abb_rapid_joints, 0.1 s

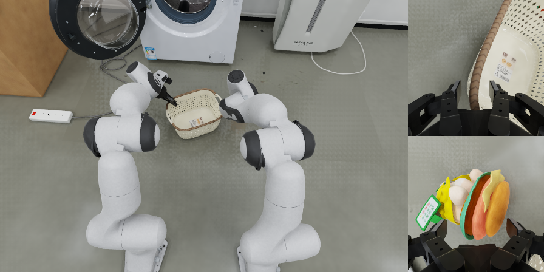R joints 11 36 -2 -96 -25 147 103, 741 -156 125, 32 -19 -93, -81 44 -38, 85. L joints 2 33 2 -97 -37 132 20, 699 220 132, 14 -43 -89, -60 -75 27, 40. Camera -100 1 1175, 50 2 -87, 7 -100 1
T_ROB_R: MoveAbsJ [11.3,36.4,-2.1,-96.3,-24.7,147.4,102.6], vmax, fine, tool0;
T_ROB_R: g_MoveTo 84.7;
T_ROB_L: MoveAbsJ [2.3,33.5,2.0,-97.5,-37.3,131.5,19.5], vmax, fine, tool0;
T_ROB_L: g_MoveTo 40.2;

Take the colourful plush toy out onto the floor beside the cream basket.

T_ROB_R: MoveAbsJ [12.7,37.4,-3.3,-94.9,-25.4,146.7,104.6], vmax, fine, tool0;
T_ROB_R: g_MoveTo 84.8;
T_ROB_L: MoveAbsJ [2.1,33.5,2.2,-98.1,-37.8,132.0,19.2], vmax, fine, tool0;
T_ROB_L: g_MoveTo 40.4;
